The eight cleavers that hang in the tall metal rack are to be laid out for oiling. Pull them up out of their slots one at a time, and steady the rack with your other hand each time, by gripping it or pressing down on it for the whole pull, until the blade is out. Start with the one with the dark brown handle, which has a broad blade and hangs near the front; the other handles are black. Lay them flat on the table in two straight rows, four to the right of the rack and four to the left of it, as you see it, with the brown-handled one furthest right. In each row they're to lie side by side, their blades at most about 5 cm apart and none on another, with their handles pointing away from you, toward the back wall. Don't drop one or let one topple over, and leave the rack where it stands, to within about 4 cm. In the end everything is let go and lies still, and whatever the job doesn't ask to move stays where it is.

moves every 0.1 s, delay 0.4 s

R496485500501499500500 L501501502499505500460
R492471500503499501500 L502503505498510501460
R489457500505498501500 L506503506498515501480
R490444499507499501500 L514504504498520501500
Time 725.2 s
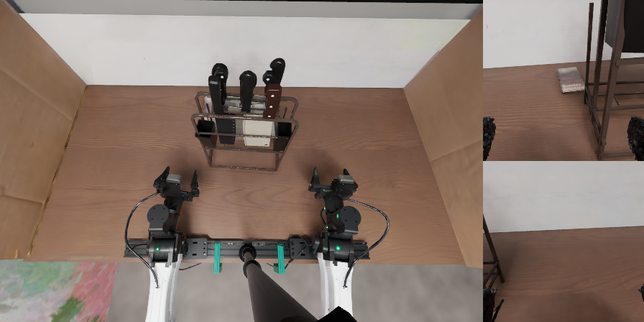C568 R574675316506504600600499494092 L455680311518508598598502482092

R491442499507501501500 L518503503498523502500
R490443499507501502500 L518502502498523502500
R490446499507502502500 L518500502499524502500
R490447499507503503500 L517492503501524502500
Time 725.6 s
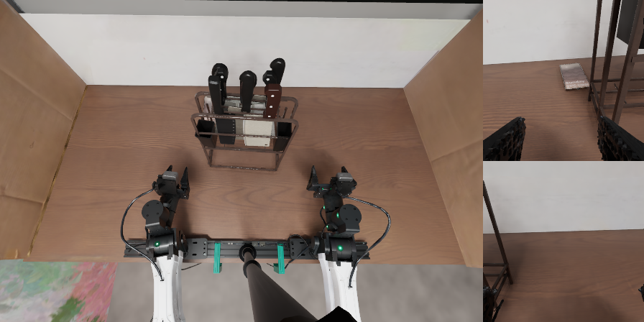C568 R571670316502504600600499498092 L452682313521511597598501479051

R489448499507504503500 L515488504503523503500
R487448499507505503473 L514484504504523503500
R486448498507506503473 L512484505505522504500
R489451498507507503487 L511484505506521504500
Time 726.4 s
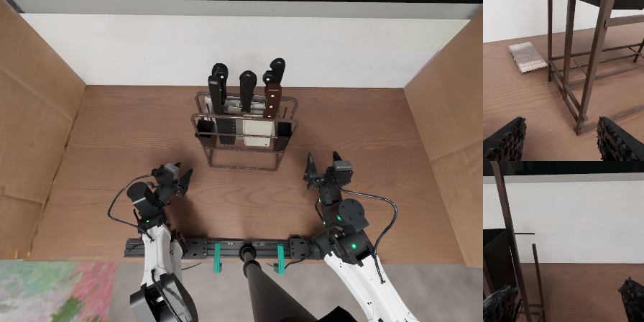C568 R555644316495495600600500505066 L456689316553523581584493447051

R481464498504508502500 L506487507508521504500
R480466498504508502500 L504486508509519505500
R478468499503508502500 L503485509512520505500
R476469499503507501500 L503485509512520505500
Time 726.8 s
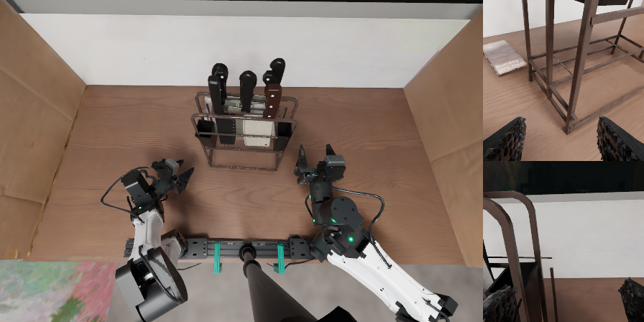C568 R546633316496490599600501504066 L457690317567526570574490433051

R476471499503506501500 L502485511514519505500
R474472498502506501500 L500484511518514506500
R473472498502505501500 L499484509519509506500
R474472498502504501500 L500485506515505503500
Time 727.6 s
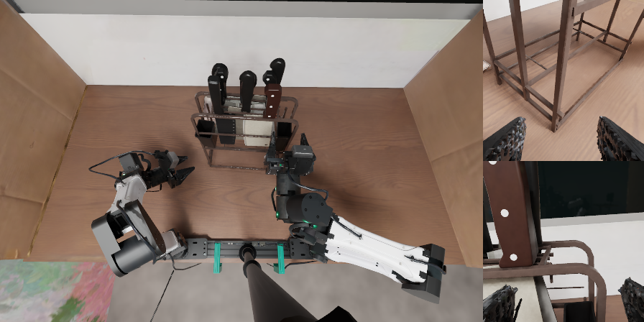C568 R525619318504483598600503497066 L457691319583530547552490415051

R487482498502501502500 L500491503504501499500
R489483498502501503500 L501496501
R490484497
R491484497
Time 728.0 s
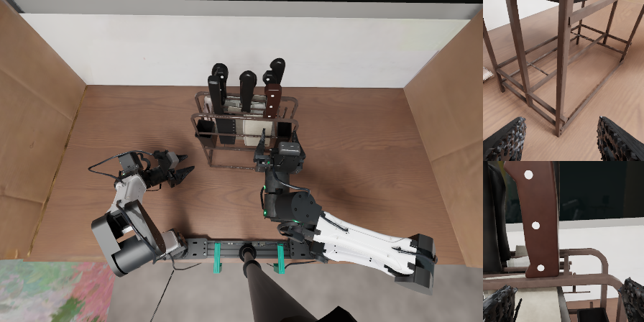C568 R520616318506483598600501494066 L457689320584528547550495414051

R491484497502500503500
R491484497502500503500
R491487498
R494488497
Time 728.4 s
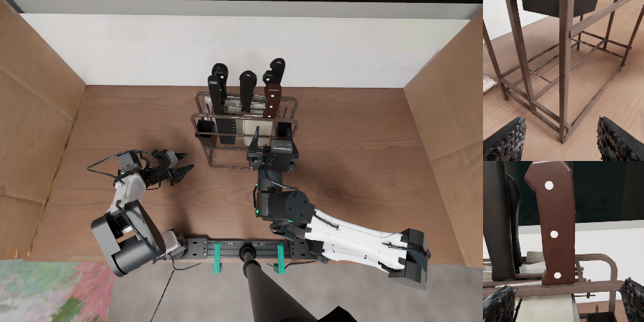C568 R516614318507482598600501493066 L457687321584526547550497413051

R497487497501499503500
R498487497501499504500
R498488497501499504500
R498489497501499504500
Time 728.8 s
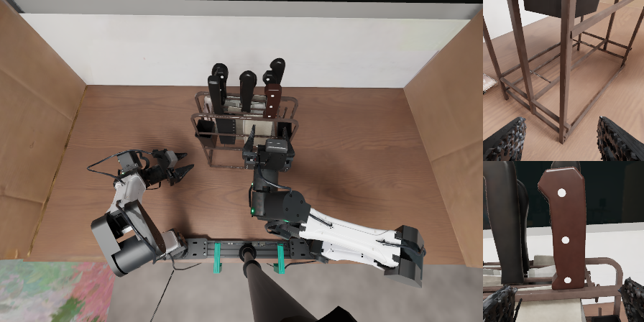C568 R514613318508481598600500492066 L457687321584525547550496413051

R498492498
R498495499
R499498499
hold
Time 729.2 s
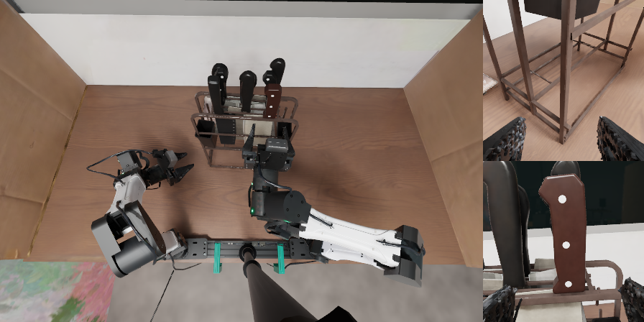C568 R514611318508481598600502492066 L457687321584525548550497413051

hold
hold
hold
hold
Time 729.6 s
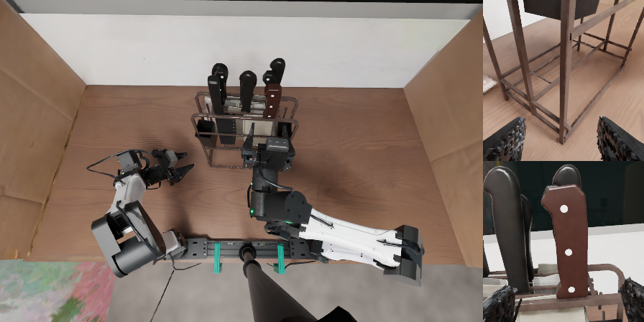C568 R513609318508481598600504493066 L457687321584525548550497413051

R502501514501500498485 L510504505499501500495
R504502528502499495485 L520506511500501500495
R504501525503499497493 L527508513495500498500
R501497513503497501500 L528511512488498494500
R498497515502497501500 L524513512485496494500
R501499525502498500500 L521515512485495494500
R502499526 L515517512486495495500
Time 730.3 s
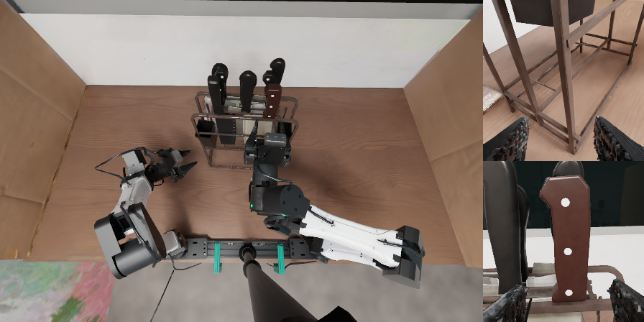C568 R514611322509481598600498491052 L461688325585525547546509412046

R500499521502497501500 L510518510486495496500
R499498515501497501500 L506517508488495497500
R500498513 L504514507491496499500
R500498509 L501513505493497499488
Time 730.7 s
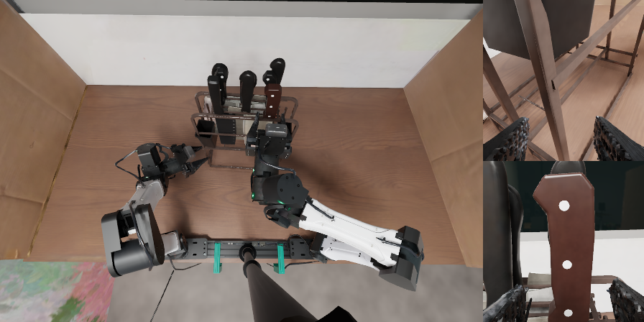C568 R515611327508479598600498491052 L471688329586523545545508411046

R501499507 L499511504494497499488
R501500505 L498510503495498500494
R502501505 L498510502495498500500
R502501505 L499510502496499500500
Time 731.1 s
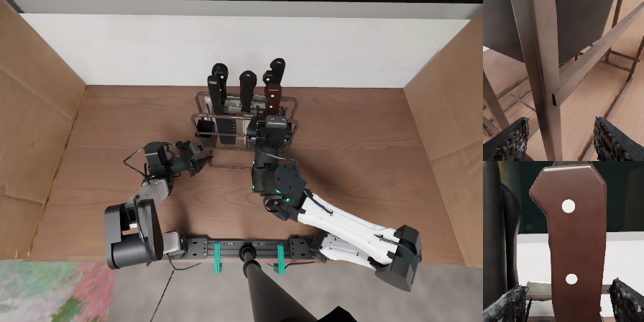C568 R515611331506479598600498493052 L474690330586524546547501412043

R502501505 L499510502496499500500
R502500503 L499508502497499500488
L499503502498499500488
L499501501499499500494
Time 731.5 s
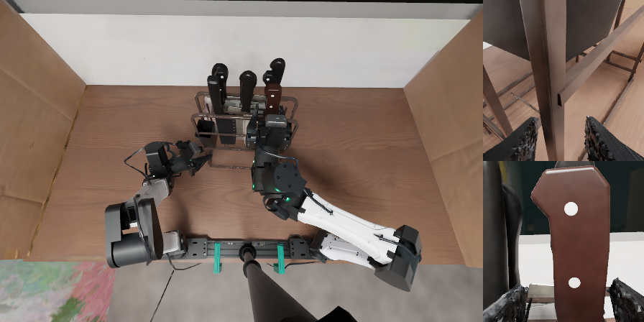C568 R514610332506479597600499494052 L474690331585525546548499412035

hold
hold
hold
R501500500500500500494 L500500500500500500478
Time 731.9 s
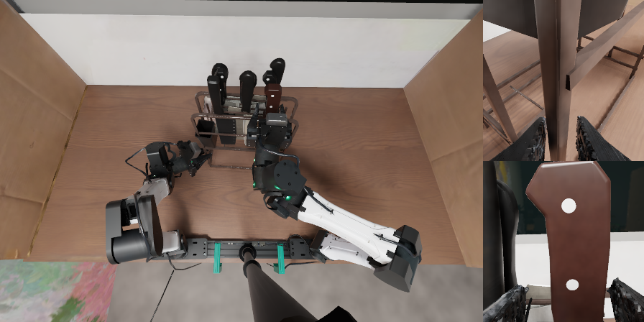C568 R515611333506479598600498494052 L474692331585526546549497413023

R501499500500500500494 L500500500500500500478
L501500499499501499490
L501500499499501499490
L501500499499501499490
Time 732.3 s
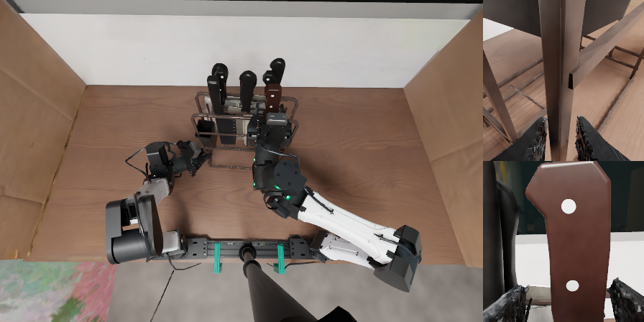C568 R515611333506479598600498494050 L474692331584526547549497413017

hold
R500499499501500501460 L501502499
R500499499500500501460 L501503499
R500499498500499500465 L501504499
R499499496500497500464 L501504499
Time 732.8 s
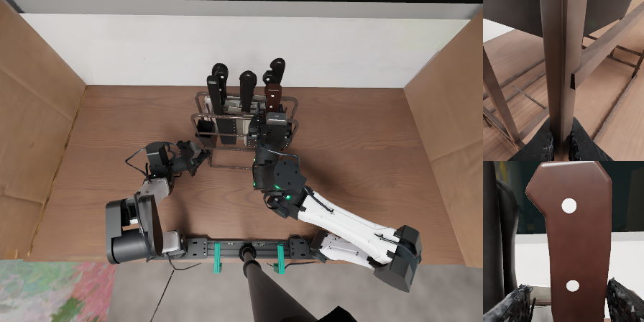C568 R515611333505479598600498494046 L474692331584527547549498413011

R499497496500497500464 L501503499
R500496496 L501503499
R501491497 L501503499
R501486497 L501504499
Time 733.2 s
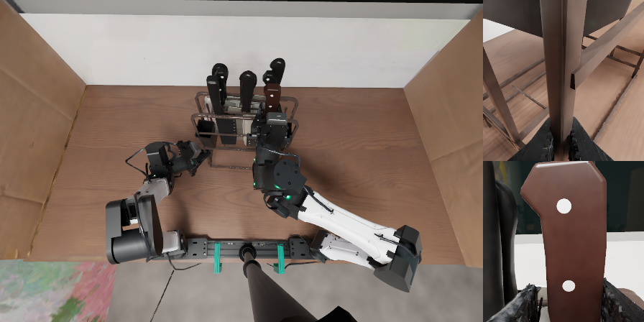C568 R515611333505479598600498494036 L474692331584527547549498413011

R501481497 L501503499
R502478497502500503490 L501503499
R503476497503500504490 L501503499
R503476497503500504490 L501503499
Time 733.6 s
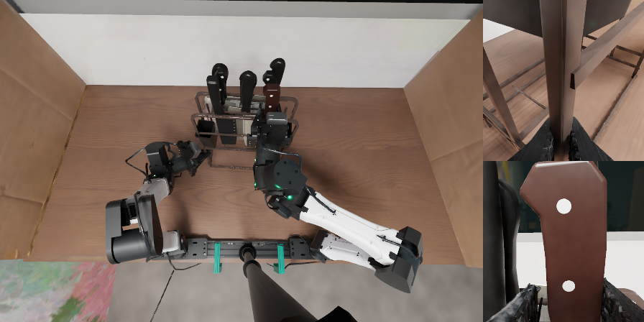C568 R514611333504480598600497495036 L474692331584526547549498413011

R502480497503500503490 L501503499
R501480498503500503490 L501503499
R501481498502501502490 L501503499
R501484498 L501504499
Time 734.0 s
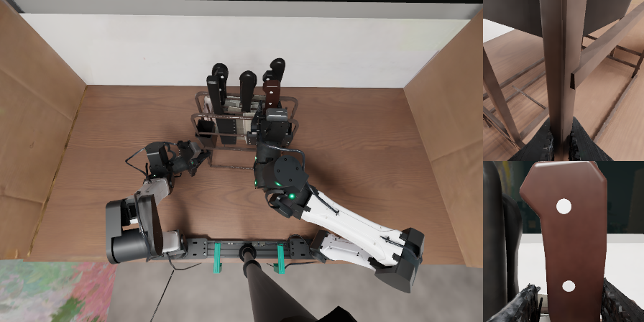C568 R514608333504481598600496495036 L474692331584526547549498413011

R502488498 L501503499
R502490498 L501504499
R501491498 L501504499
R501491498 L501503499
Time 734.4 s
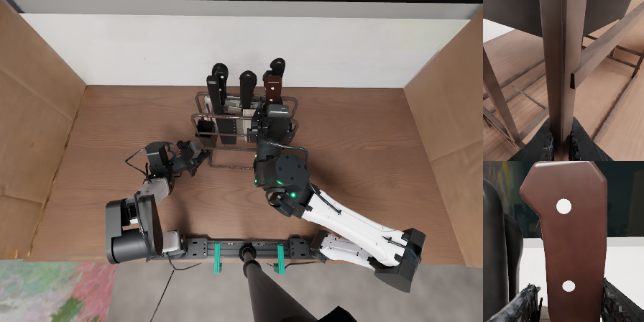C568 R514605333504480598600497495036 L474692331584526547549498413011

R501490498 L501504499
R501491498 L501504499
R501494498 L501504499
R500497499 L501503499
L501503499
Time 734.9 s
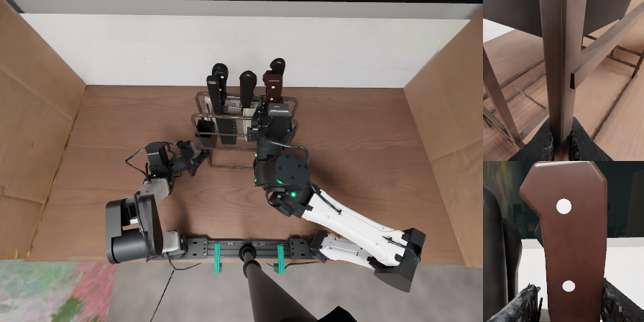C568 R515604333505480598600497494036 L474692331584526547549498413011

L501504499
R499479499500499502490 L501503499
R499460499 L501504499
R500444498500499504490 L501503499
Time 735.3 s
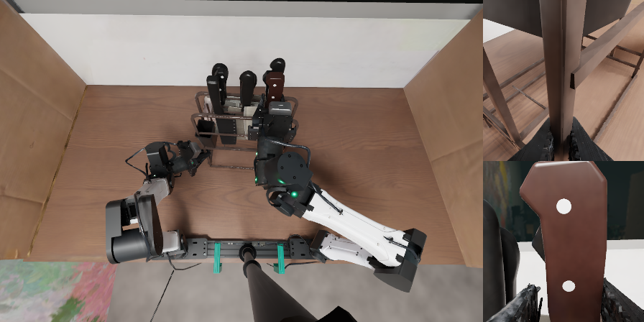C568 R515602333506479598600498494036 L474692331584526547549498413011

R502441498501500505490 L501503499
R500444499500500505490 L501503499
R498449500499500504490 L501504499
R497450501499500504490 L501503499
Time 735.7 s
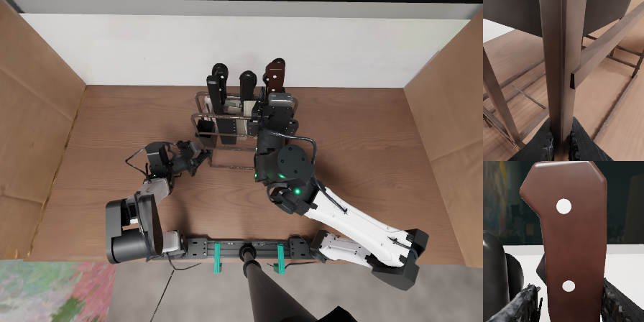C568 R515594333506480598600497494036 L474692331584526547549498413011

R498449500499500504490 L501504499
R499468499499500504490 L501503499
R498488499500499503490 L501503499
R496503501 L501503499
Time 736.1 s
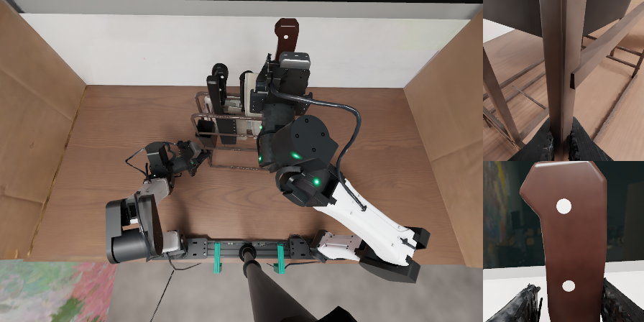C568 R515572333507480598600500493036 L474692331584526547549498413011

R493508502 L501503499
R493508502 L501503499
R493508502 L501503499
R493507502 L501503499
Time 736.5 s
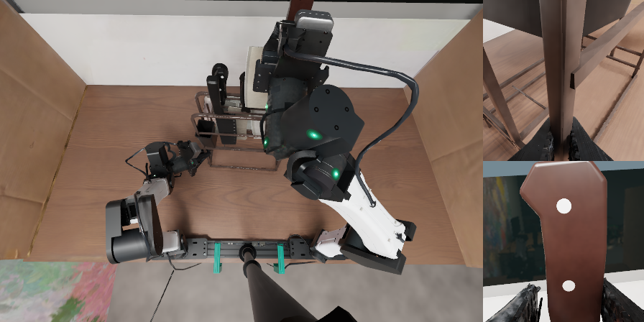C568 R516559332509479597600504492036 L474692331584526547549498413011

R494506502 L501504499
R494506502 L501503499
R495505502 L501503499
R496505502 L501503499
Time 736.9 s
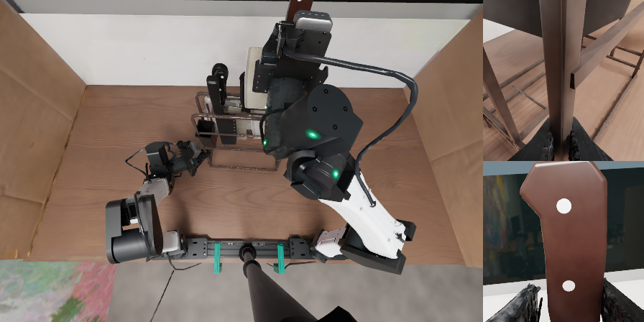C568 R516560332508480598600504492036 L474692331584526547549498413011

R497503501 L501503499
R498501501 L501504499
L501504499
L501504499
